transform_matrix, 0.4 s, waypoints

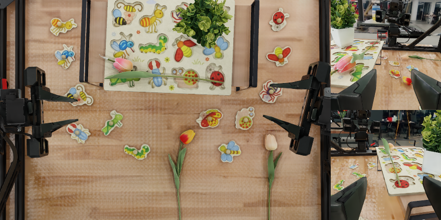R 28 -208 232, 22 97 -12, 97 -21 8, 61. L 12 213 215, 5 -99 -9, -100 -6 4, 38. Camera 3 5 871, 1 1 -100, 0 -100 -1
right matrix: -0.053 0.974 0.220 0.028 0.134 -0.211 0.968 -0.208 0.990 0.081 -0.119 0.232; gripper: 0.061
left matrix: 0.045 -0.998 0.053 0.012 -0.083 -0.057 -0.995 0.213 0.996 0.040 -0.086 0.215; gripper: 0.038

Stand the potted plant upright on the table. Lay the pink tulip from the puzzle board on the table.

right matrix: 0.042 0.919 0.391 0.064 0.392 -0.375 0.840 -0.175 0.919 0.118 -0.376 0.288; gripper: 0.060
left matrix: 0.015 -0.995 0.098 0.030 -0.489 -0.093 -0.867 0.187 0.872 -0.035 -0.488 0.232; gripper: 0.030
